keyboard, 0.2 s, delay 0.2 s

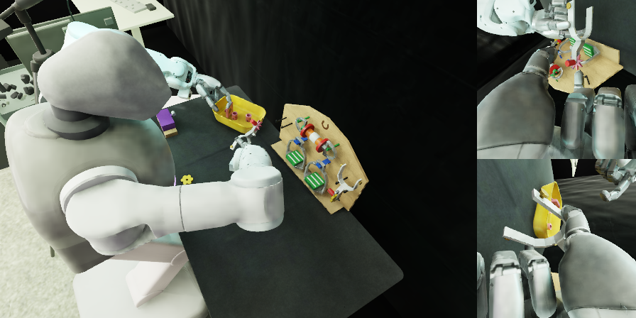R 12 811 726, -59 37 72, -61 -79 -10, 70, tips -59 -57 202, -58 -142 201, -27 -79 96, -7 -82 91, 12 -87 82. L -70 709 836, 39 59 -71, 71 30 63, 43, tips -54 69 196, -53 123 197, -26 79 97, -7 82 92, 11 86 82. Camera 926, 0 78 63, 100 0 0

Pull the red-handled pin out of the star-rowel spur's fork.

R> a13 f9 s3 k1 q9 l7 x43 L> z2
